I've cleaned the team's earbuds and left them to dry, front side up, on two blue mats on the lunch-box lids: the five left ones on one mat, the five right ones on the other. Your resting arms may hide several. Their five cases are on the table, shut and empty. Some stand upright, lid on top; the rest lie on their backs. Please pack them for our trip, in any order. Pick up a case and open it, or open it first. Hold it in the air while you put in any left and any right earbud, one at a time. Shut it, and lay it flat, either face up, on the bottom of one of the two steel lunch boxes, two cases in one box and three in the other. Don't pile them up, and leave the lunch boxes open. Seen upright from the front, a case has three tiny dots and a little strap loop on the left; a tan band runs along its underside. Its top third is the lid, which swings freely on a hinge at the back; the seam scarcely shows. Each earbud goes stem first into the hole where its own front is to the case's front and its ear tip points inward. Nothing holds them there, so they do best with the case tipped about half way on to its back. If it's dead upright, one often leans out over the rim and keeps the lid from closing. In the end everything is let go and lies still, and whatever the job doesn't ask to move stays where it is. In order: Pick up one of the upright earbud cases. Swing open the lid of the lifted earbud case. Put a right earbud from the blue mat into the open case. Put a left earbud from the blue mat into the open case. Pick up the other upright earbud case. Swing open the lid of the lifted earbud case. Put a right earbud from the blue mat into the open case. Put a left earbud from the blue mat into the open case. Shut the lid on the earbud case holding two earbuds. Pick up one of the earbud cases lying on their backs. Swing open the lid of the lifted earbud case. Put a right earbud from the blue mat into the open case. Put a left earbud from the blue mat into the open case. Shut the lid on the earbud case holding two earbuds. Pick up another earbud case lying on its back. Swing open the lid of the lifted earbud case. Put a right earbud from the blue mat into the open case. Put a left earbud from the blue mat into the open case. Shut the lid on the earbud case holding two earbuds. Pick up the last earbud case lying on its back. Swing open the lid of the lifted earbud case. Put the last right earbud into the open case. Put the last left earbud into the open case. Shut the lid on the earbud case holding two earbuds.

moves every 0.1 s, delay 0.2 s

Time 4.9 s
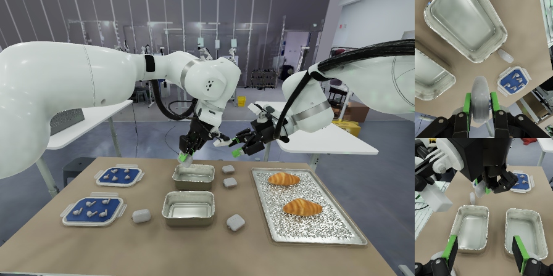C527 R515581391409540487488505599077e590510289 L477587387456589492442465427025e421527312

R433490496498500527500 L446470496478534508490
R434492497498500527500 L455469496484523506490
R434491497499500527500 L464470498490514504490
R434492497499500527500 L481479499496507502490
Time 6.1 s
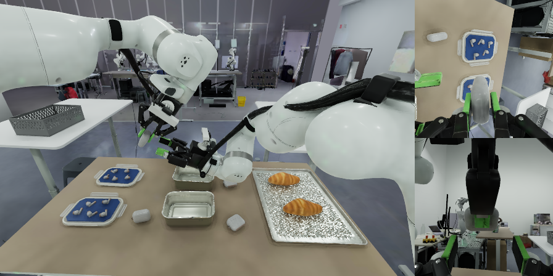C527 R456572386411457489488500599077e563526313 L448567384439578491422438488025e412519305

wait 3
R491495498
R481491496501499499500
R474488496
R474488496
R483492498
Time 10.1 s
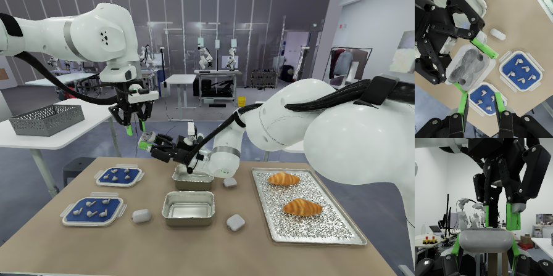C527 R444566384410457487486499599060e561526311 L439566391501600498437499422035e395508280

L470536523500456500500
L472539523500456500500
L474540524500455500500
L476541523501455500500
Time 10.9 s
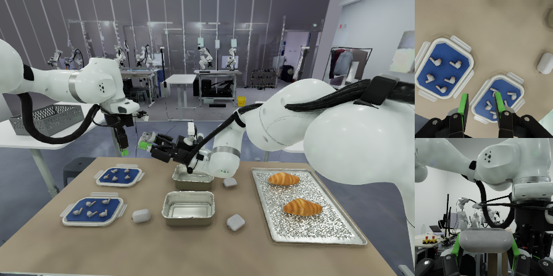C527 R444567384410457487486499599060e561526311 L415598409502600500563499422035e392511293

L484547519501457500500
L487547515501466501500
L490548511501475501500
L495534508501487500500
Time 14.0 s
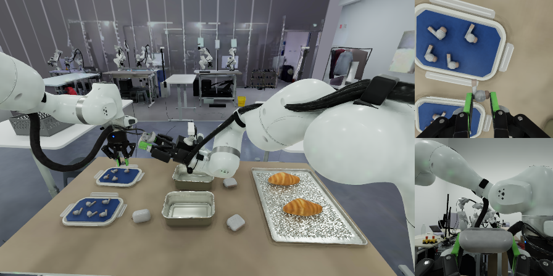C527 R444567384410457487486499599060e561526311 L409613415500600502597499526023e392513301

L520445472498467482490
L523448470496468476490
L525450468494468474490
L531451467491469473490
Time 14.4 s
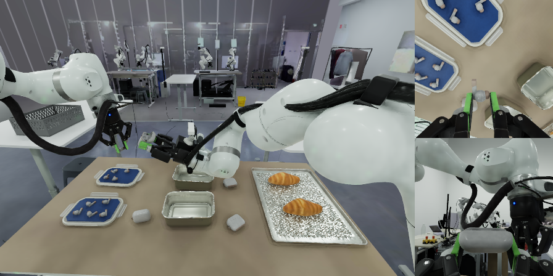C527 R444567384410457487486499599060e561526311 L417589405519598503570484570023e391509285

L533453468489470473490
L538456468486472472490
L541459470484474472490
L549470475484479475490
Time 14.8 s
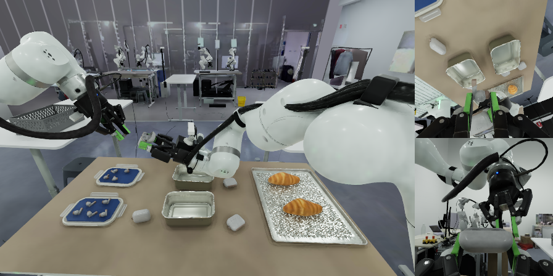C527 R444567384410457487486499599060e561526311 L430568392553584507522478595023e389507269

L555478479485483479490
L547491489491489487490
L534497495496495494490
L515500499499498498490
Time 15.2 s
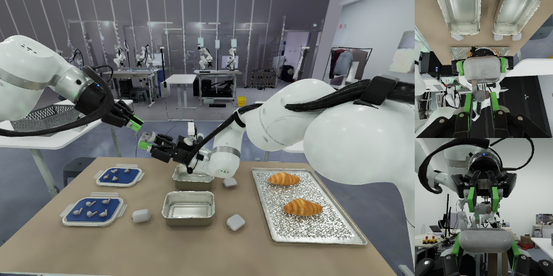C527 R444567384410457487486499599060e561526311 L451555383576565510489498599023e389508257

L506500500
hold
hold
hold
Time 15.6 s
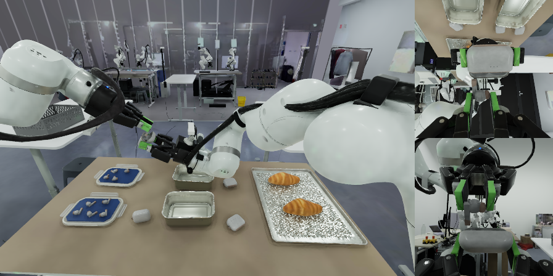C527 R444567384410457487486499599060e561526311 L457555382577562511485501599023e389508256

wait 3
L499505501
L498510502
L497512502
L497509502
L498506499
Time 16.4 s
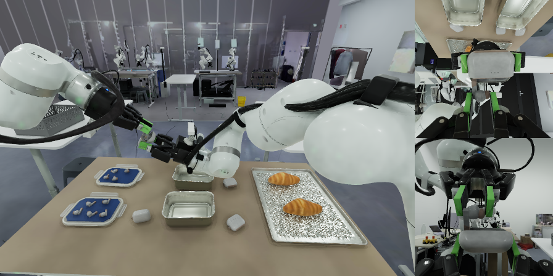C527 R444567384410457487486499599060e561526311 L456558382578562511486501599023e389508256

L500505497
L499505497
L497505499
L496505500
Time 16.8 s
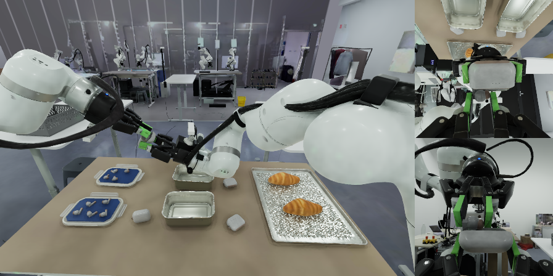C527 R444567384410457487486499599060e561526311 L455560381578562511486501599023e389508256

L496504501
L498502501500500500514
L499500501500500500507
L496495501500500500507
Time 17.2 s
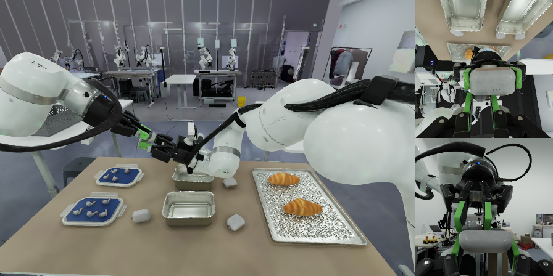C527 R444567384410457487486499599060e561526311 L454562381578562511485500599023e389508255

L492491501
L474488498505506504500
L460490495511511508500
L445500495518519514500
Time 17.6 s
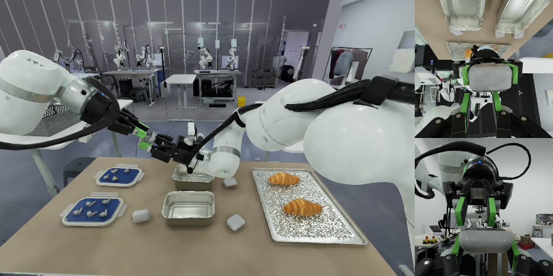C527 R444567384410457487486499599060e561526311 L451560381577562511487498599030e389508255

L442512495523525518500
L444525498523529520500
L447532499522531520500
L451540500520533520506
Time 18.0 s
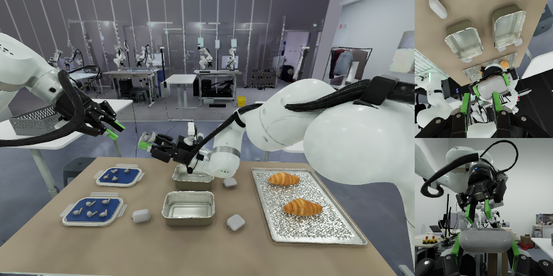C527 R444567384410457487486499599060e561526311 L429562379565575509521470593030e387508254

L453543501519533519506
L457546502517535518500
L460549502516536518500
L462551503513538518500
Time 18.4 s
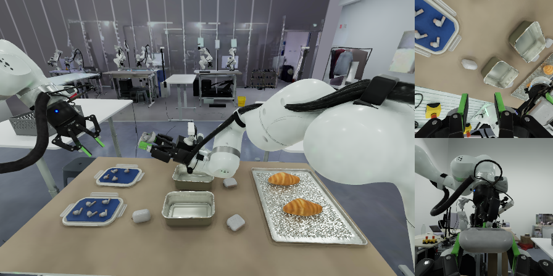C527 R444567384410457487486499599060e561526311 L408578378545589506571460558036e386508256

L464553502511538518500
L468554503507539518500
L471556504506539518500
L476557504504535515500
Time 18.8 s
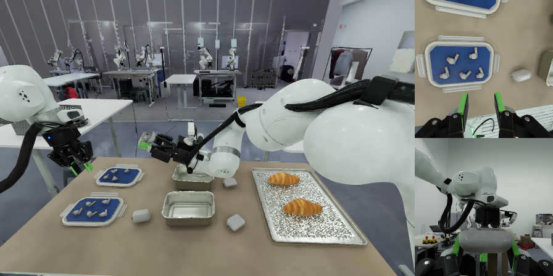C527 R444567384410457487486499599060e561526311 L393600378523597503597477502036e385508261

L479559503502530513500
L486548502501518508500
L493536504501509504500
L497515503501504501500
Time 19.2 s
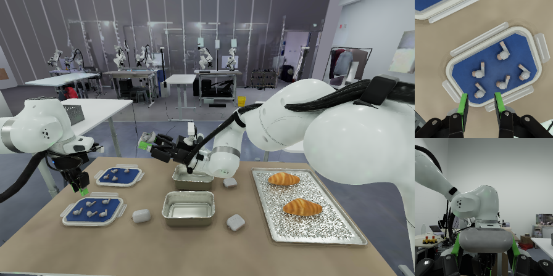C527 R444567384410457487486499599060e561526311 L383624378503600500590497456036e385507270

L498503501
L500498502
hold
hold
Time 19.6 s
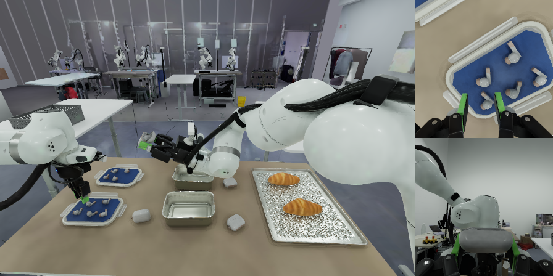C527 R444567384410457487486499599060e561526311 L382630379502600501587499451036e385507274

hold
hold
hold
hold
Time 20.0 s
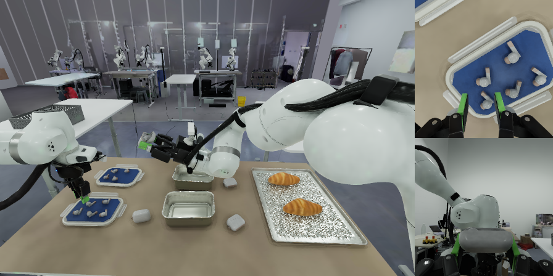C527 R444567384410457487486499599060e561526311 L382630379501600501587499451036e385507275

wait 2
L503510500500495501500
L506520500500491501500
L506524500500494500500
L502519500
L500507500
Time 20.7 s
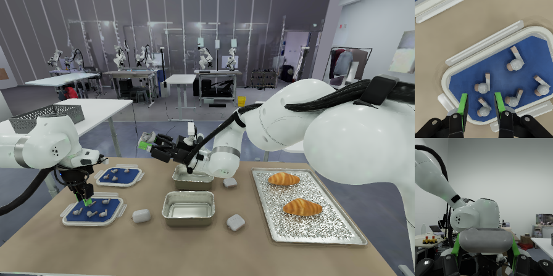C527 R444567384410457487486499599060e561526311 L383635379500600500590500457036e386507277

L500502499
L501500500500500500463
L501500499500500500463
L501498499500500500466
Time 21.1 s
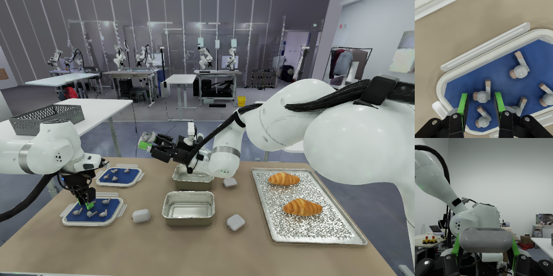C527 R444567384410457487486499599060e561526311 L383639379501600501591500458035e386508280

L500497499500500500475
L502474499500494497476
L505453499500488495476
L512435500499477489476
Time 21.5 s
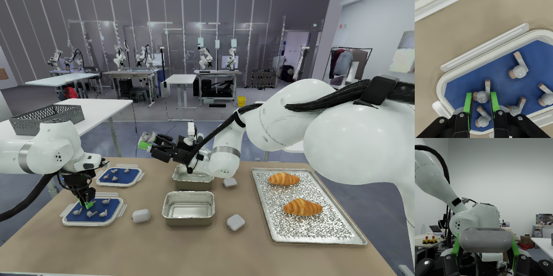C527 R444567384410457487486499599060e561526311 L383637379501600501592499460023e386508278

L518437499498468486490
L525441502495464483490
L530441502493463482490
L536441503491463482490
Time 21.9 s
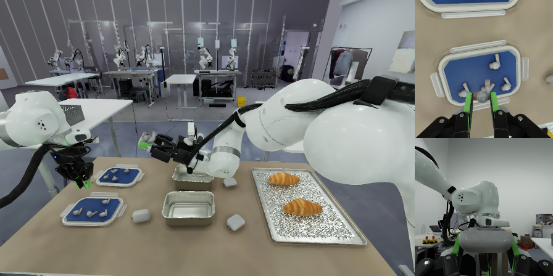C527 R444567384410457487486499599060e561526311 L389613380517599503599483498023e385507266

L537443503489463482490
L542446503486465482490
L543448504485466481490
L547451505483467481490
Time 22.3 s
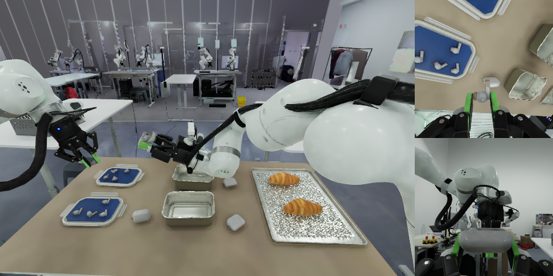C527 R444567384410457487486499599060e561526311 L404588382540591506576463553023e384507261

L549453505481468480490
L551457505478470481490
L554461506476471480490
L560470507478475482490
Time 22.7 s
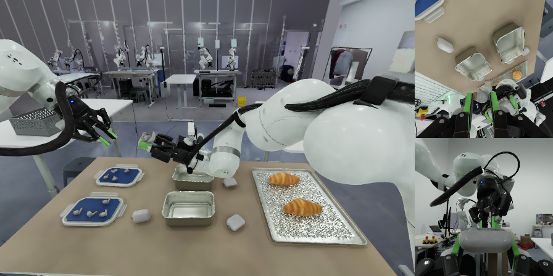C527 R444567384410457487486499599060e561526311 L424568384561578509528468590023e385508260

L562478508480478484490
L555490507487486490490
L545497506493493494490
L521500504497497497490
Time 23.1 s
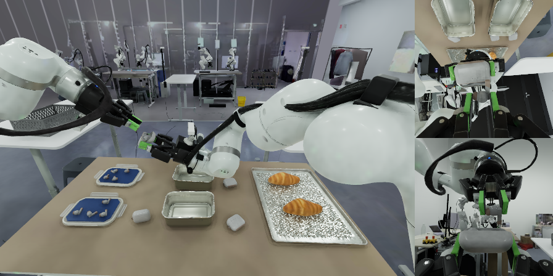C527 R444567384410457487486499599060e561526311 L449556387576564510490496599023e387507261

L506499502
L497498500
hold
hold
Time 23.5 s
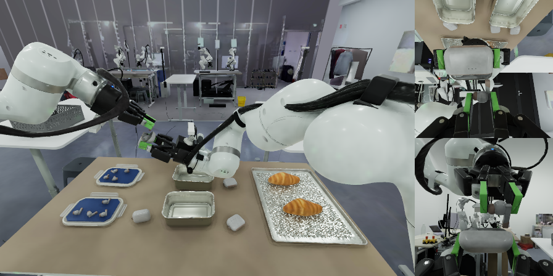C527 R444567384410457487486499599060e561526311 L457556389578562511485501599023e388507263

hold
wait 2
L497505499
L495510499
L494511499
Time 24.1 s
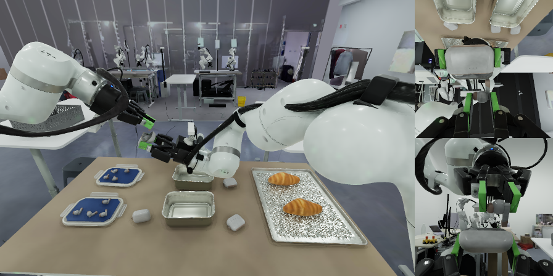C527 R444567384410457487486499599060e561526311 L457556388578562511485501599023e388507263

L495507500
L497505502
L499506505
L498506504
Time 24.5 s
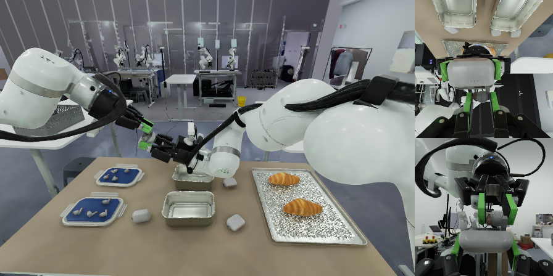C527 R444567384410457487486499599060e561526311 L455560388578562511486501599023e388507263

L497506502
L496503500
L497502500
L499501501500500500514
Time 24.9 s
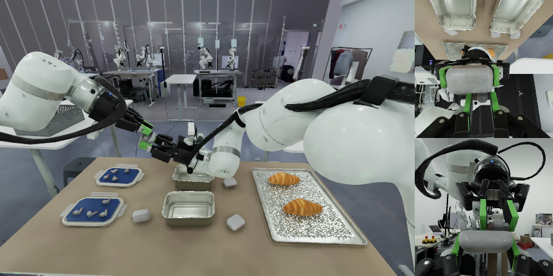C527 R444567384410458487487499599060e561526311 L454562389578562511486501599023e388507264

L499501501500500500507
L501499500500500500507
L502497500
L504498496500500500533
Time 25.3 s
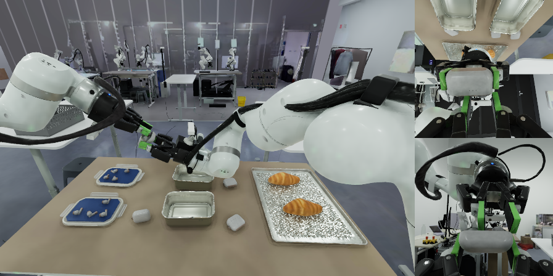C527 R444566384411457487486499599060e561526311 L454562388578562511486501599029e388507263

L504499492500500500533
L503503490500500500530
L501505493500500500522
L500507497500500500513
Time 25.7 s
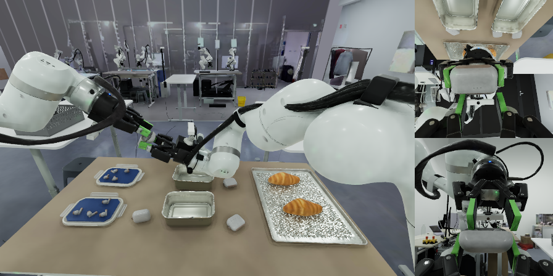C527 R444567384411457487486499599060e561526311 L455561386578562510486501599045e388507262

L500507500500500500505
L500504500500499500488
L501502501500500500489
L501500500500500500491
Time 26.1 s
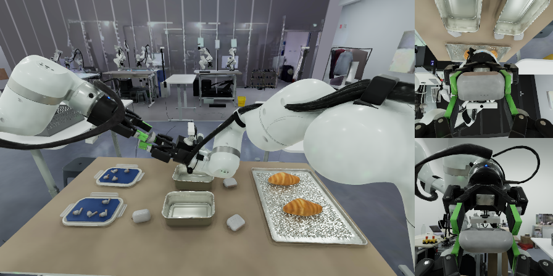C527 R444567384410457487486499599060e561526311 L454564385578562510486501599061e388507260

hold
L505492501500500500507
L509484501500500500507
L512484502499500509505
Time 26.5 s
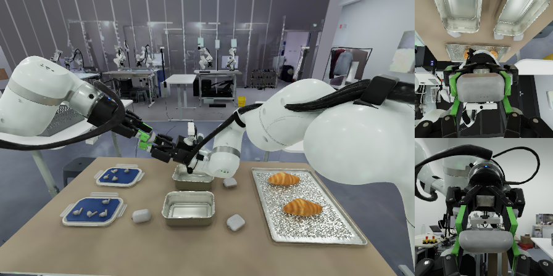C527 R444567384410457487486499599060e561526311 L455564385578562510486501599051e388507261

L510492501497500519500
L510500503496499530460
L508506503495500537460
L508508504495500540460
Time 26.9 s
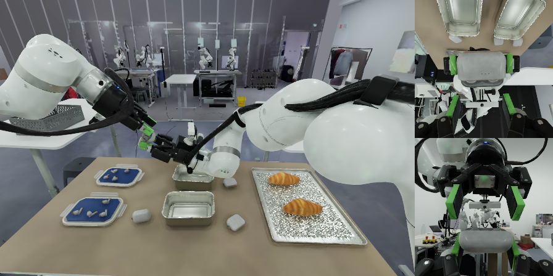C527 R444567384410457487486499599060e561526311 L459559385565575509486500599057e390507263

L508506505495499540463
L507507505495499540472
L508505505495499539480
L508503505496499531489
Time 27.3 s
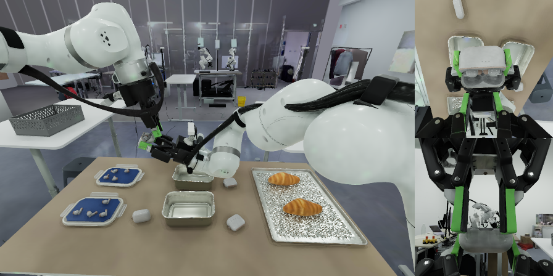C527 R444567384410457487486499599060e561526311 L461564385514599502486500599027e397508277

L506501505497499524500
L501499503499499512500
L501496501500499504500
L498497500
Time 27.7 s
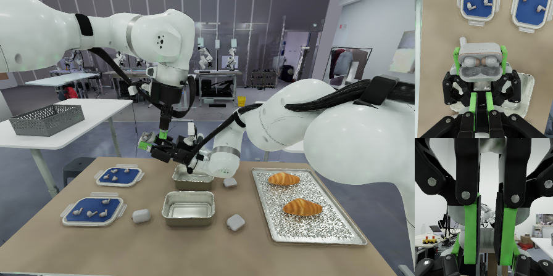C527 R444567384410457487486499599060e561526311 L464566386474596496486500599011e405514298

L498499499
hold
hold
hold
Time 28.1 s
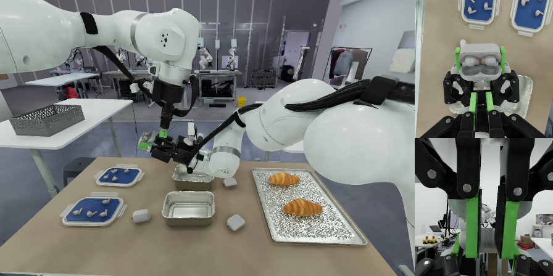C527 R444567384410457487486499599060e561526311 L464565386472596496485500599011e406515299

hold
L496505500
L491510499
L488513499
L489512499
L493503499
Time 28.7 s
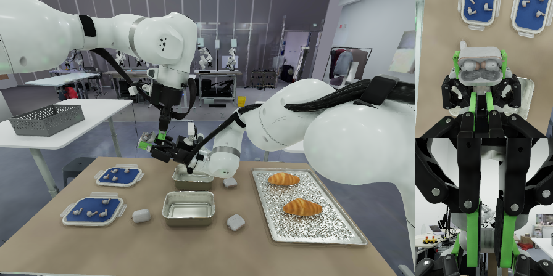C527 R444567384410457487486499599060e561526311 L461568386472596496485500599011e405514298

L495495499
L494487500
L493486499
L493487499
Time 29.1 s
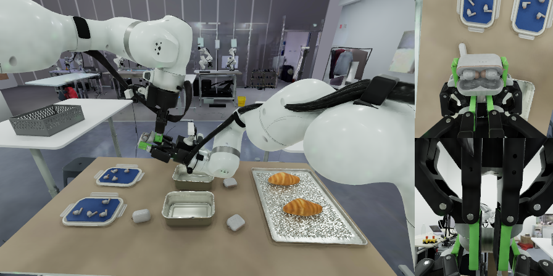C527 R444567384410457487486499599060e561526311 L459568386473596497485499599011e404513295

L491489498
L489492499
L489496499
L495495499
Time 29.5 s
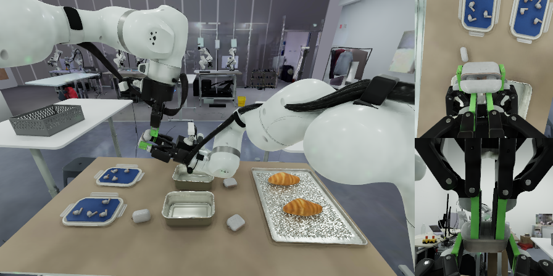C527 R444567384410457487486499599060e561526311 L456563385472596497485499599011e403512294

L501491499
R509503499500500493490 L490488491500499500500
R516506499501500487490 L477488483500498500500
R533511496502499473490 L468509475501497500500
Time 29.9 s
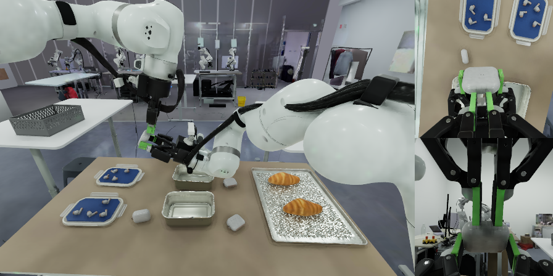C527 R444567384410457487486499599060e561526311 L454561385473596497485499599011e403512293

R543517494502499464490 L469530472502496499500
R548523492503500459490 L480557476502496497500
R544524490503500460490 L488564481503495494500
R540533490503500460490 L495567485503495492530
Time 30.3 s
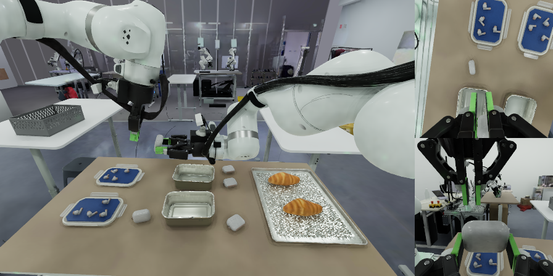C527 R459573383401498486486502599060e572516300 L443566375473596496480498598011e398508277

R540534491503500460490 L497567487502496490530
R540535490503501461490 L499566490502498490527
R539536490503502460490 L500567492502499490519
R536539491504502460490 L502567493502499491510
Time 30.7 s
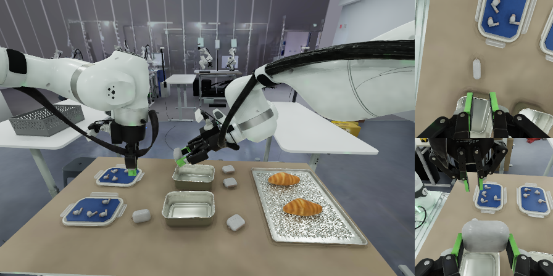C527 R474584380413547487488505599060e581510288 L441590369484599497473498596022e395507266

R535540492504502460490 L502566495502500492500
R530542494505502461490 L502546498501501495500
R527545495505502461490 L503529499
R519546498504502468490 L501507501
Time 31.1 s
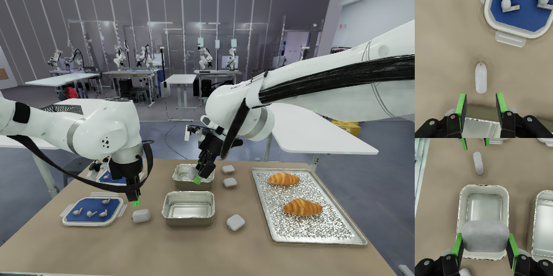C527 R492602375458591493494504600060e582509284 L441621366497600500472499596040e394507266

R514545501504502475490 L501502500
R508530502502501487490
R503515501501501495490
R500500502
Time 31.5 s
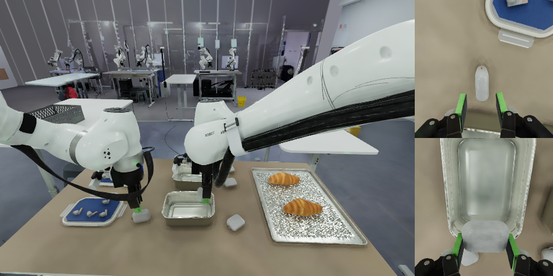C527 R500621373499600499497501600060e574512289 L441625366498600500472500596040e395507268

hold
hold
hold
hold
